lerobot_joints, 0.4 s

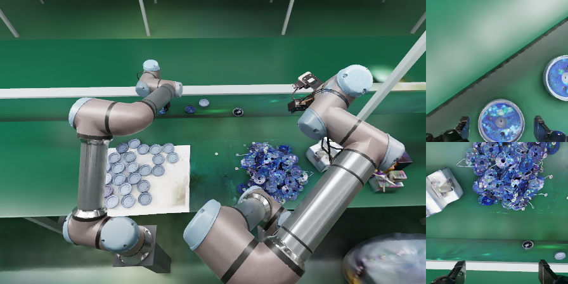R joints 44 -128 110 -94 -70 -42, 369 -368 434, 50 -3 -87, 0 100 -3, 88. L joints 77 -43 68 -115 -90 23, 774 270 21, 0 0 -100, 57 82 0, 80. Camera -198 -4 1062, 56 -3 -83, -3 -100 1
{"right_j1.pos": 44.0, "right_j2.pos": -127.7, "right_j3.pos": 109.6, "right_j4.pos": -94.1, "right_j5.pos": -70.5, "right_j6.pos": -42.0, "right_grip.pos": 100, "left_j1.pos": 77.4, "left_j2.pos": -42.7, "left_j3.pos": 68.4, "left_j4.pos": -115.0, "left_j5.pos": -89.6, "left_j6.pos": 23.1, "left_grip.pos": 91}

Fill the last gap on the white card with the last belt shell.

{"right_j1.pos": 44.0, "right_j2.pos": -127.7, "right_j3.pos": 109.6, "right_j4.pos": -94.1, "right_j5.pos": -70.5, "right_j6.pos": -42.0, "right_grip.pos": 100, "left_j1.pos": 77.2, "left_j2.pos": -42.8, "left_j3.pos": 68.0, "left_j4.pos": -114.8, "left_j5.pos": -89.6, "left_j6.pos": 23.0, "left_grip.pos": 91}
